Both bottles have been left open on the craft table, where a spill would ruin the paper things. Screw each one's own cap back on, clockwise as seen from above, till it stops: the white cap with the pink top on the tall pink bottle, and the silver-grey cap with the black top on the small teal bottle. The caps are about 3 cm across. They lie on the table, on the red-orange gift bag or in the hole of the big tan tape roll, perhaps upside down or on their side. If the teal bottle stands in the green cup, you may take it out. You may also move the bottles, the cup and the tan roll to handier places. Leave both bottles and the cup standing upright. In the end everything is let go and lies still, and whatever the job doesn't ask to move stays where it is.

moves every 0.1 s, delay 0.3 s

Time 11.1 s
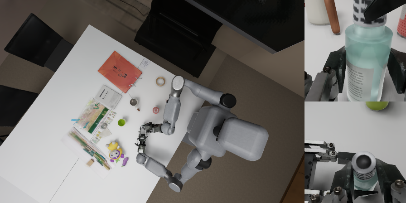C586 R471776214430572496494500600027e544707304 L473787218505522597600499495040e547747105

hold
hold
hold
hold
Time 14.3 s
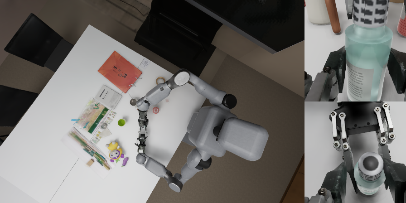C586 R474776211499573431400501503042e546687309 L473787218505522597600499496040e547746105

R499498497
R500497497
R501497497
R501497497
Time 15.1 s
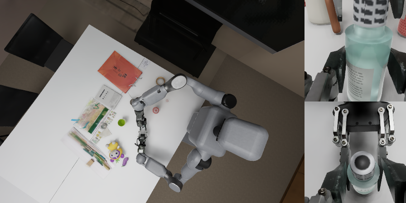C586 R472776211507572431400501492042e543692304 L473787218505522597600499496040e547746105

hold
hold
R500500500500500501460
R501500499500500501460
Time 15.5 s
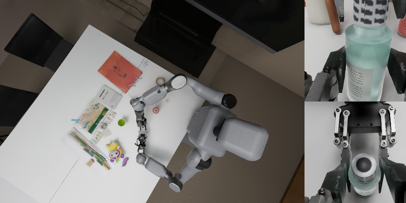C586 R473776211507572431400501491042e543692304 L473787218505522597600499496040e547746105

R501500500500500500468
R500500500500500500474
R500500500500508500474
R499501500500517500474
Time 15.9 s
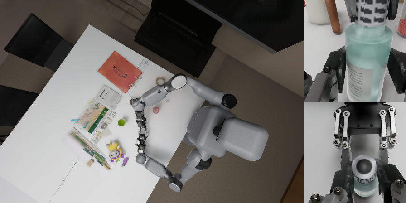C586 R473776210506572431400500491027e544692305 L473787218505522597600499495040e547746105

R501500501500524500490e521508538
R501501501500529500490e523514539
R502500500499529500490 L502500500
R503501501499527500490 L502500500
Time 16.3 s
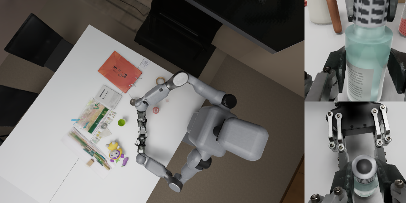C586 R471776210495573431400501508027e547691310 L472787217504522597600499496040e547746105

R503501501499525500490 L502500500
R503501501500524500490e506504507
R502501501500524500490e500497500
R502501501501523500490
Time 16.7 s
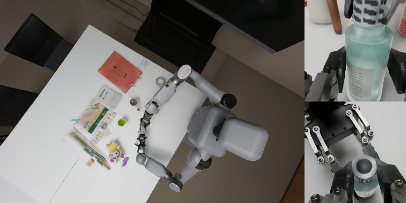C586 R471776211467572439412501548027e554696321 L472787217504522597600499496040e547746105

R501501501501523500490
R500501500500524500490e489503485
R500501500500527501490e484502478
R501501501501529501490
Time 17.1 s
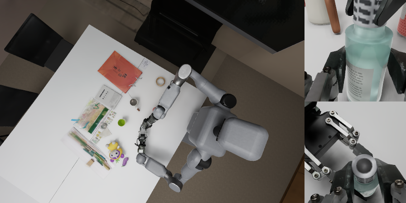C586 R471776211449573454434501575027e554699321 L473787218505522597600499495040e547746105

R501501501500531500490
R500501500500533500490
R500501499500524500490e481500461
R499501497500514500490e494525477
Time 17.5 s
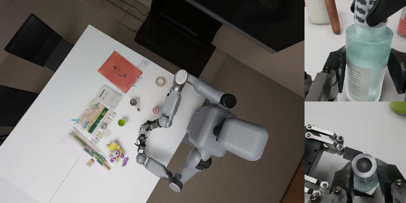C586 R470776213434572479470501595027e548703313 L473787217505522597600499495040e547746105

R499501499500505500490
R501503498497503499490e502513498
Re499494500
hold
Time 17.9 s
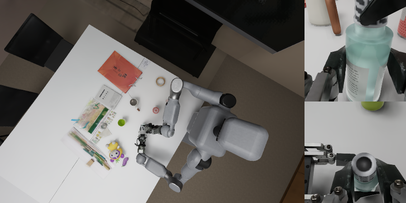C586 R470776213430572500498499600026e542709301 L473787217504522597600499496040e547746105

L500500501500500500461
hold
R500501499500500500522 L500500501500500500520
R500501499500500500522 L500500500500500500520
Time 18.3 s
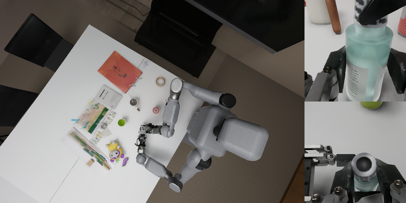C586 R470776213431572499500501600026e543712300 L473787217504522597600499496040e547746105

R501501499500500500520 L500500500500500500518
R500500502500500500508 L500499500500500501507
hold
hold
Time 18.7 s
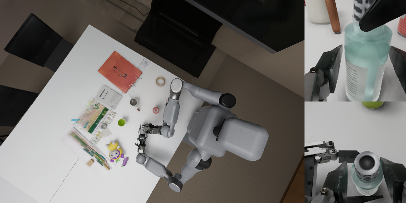C586 R470777212431572499500501600043e543712300 L473788217505522597600499496054e547746105

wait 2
R500494500501495500500 L500495488
R500487499500490500500 L499490477
R499481501500487500500e505464521 L498486468
R499478502500486500500e506460522 L498486465
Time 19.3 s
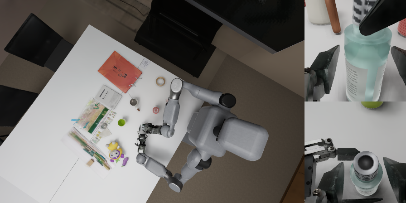C586 R470776212431572498498501600047e543711301 L473787217504522597600500496058e547746104

R502473505503485498500 L497483468499502493500
R510473504504484494500 L496479473499504486500
R531476504505484492500 L491465500499507479500
R551481508507485490500 L488455524499508475500
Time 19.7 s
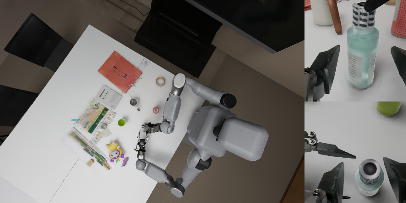C586 R471770212434574485479501598047e545701308 L473781205506522597600498494058e548739100

R564492514507486489500e518458519 L489447544501509477500
R563496521507489491500e521455520 L492450550500508479500
R559503535508491492500 L497456552500507480500e460500528
R558506539507491492500 L501460551500507481500e463496527
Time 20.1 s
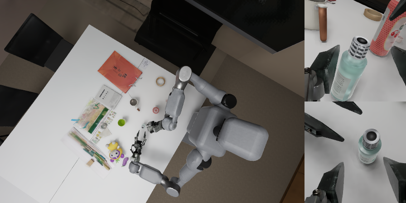C586 R487764214450584478458498591047e551689316 L471767208522519595593467485058e537738104

R553510547506493491500e537468528 L505469548499507481500
R549512551506494491500e542463526 L509471547500507482500
R538512559508496492500 L511477541500506483500
R532512558507497492500 L514483536499506484500e471462506
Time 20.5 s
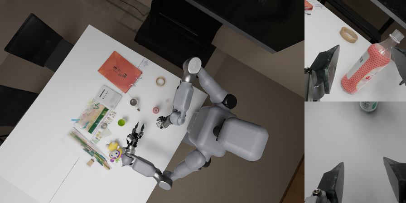C586 R511765226464591480445497584047e562676326 L471750228537511592577441476058e523738115

R526514562506498492500 L518493532497507483500
R521516570508498492500 L522497532497507482500
R515521574509500490500e526444474 L527500532497507479500
R511525573510501488500e508458469 L531501531497509477500
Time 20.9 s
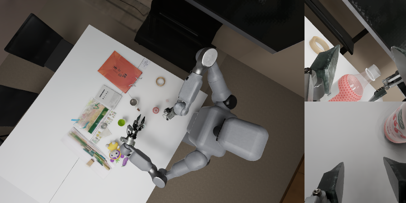C586 R528770246478596484438499579047e577661332 L477739244546499589558424469058e512732122

R503523554509501490500 L528503525498508480500e479475521
R501521532506502492500 L521503519498507484500
R500513511503501495500e484495483 L510503509498503492500
R500506504e491495487 L503502504
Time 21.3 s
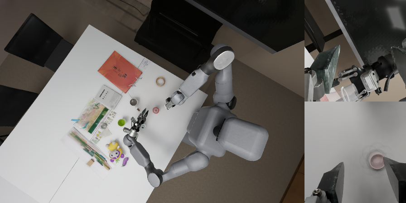C586 R534779271492600494436500577047e586642324 L487737257552486584529410467058e504721128

hold
hold
hold
hold
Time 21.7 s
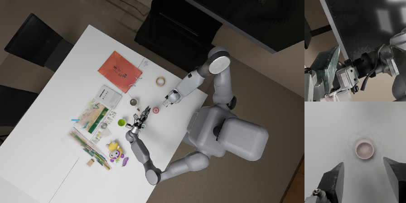C586 R535783276499600498437501578047e581640319 L491738260554482582518407467058e500718132

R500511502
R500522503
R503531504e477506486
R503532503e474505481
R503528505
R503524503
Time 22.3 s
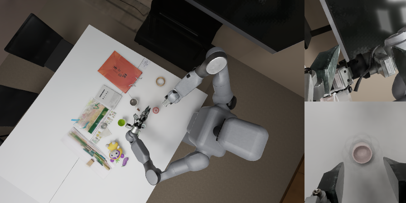C586 R534788277498600497438500578047e578642319 L491738260554482582518407467058e500718132

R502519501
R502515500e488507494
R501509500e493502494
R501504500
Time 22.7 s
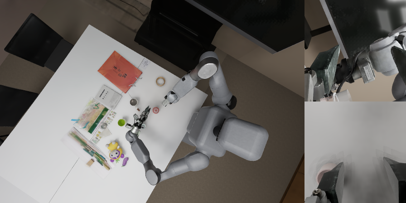C586 R534798278498600498438500578047e570645315 L491738260554482582518407467058e500718132

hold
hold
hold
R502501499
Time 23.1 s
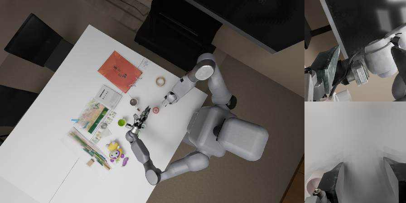C586 R534801278498600498437500578047e568646313 L491738260554482582518407467058e500718132

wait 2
R501487500 L500500500500500500490
R500475500 L500500500500500500490
R508457489501499500500 L499501500498500497492
R520447478 L499501500495500495500e492474505
R524463477502496499500 L501504499494501495500e491470506
R521485484504495498500e505478471 L503505499494502497500
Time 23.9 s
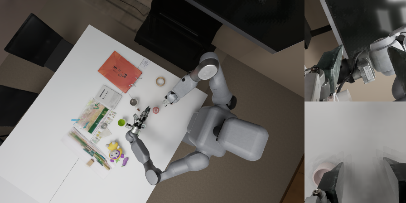C586 R536795277500600498438501578047e571642312 L490738260554482582517407468050e500716132

R513497492503497498500e497488477 L503504500496502498500
R504498499
hold
hold
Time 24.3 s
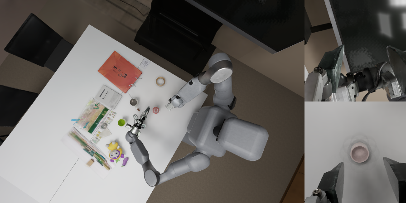C586 R545784269503600501435501576047e578632306 L490739260553484583511404475049e497708134

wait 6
R502511501
R503522503
R507530503
R507532503
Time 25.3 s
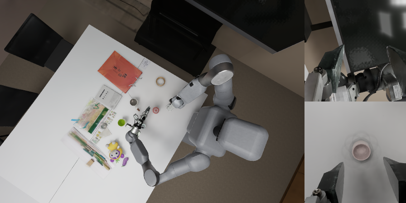C586 R545784269502600502435500576047e577632303 L491739260554485583511404475049e497707134

R505528502e480526513
R504523501e485525515
R502518498
R501515498
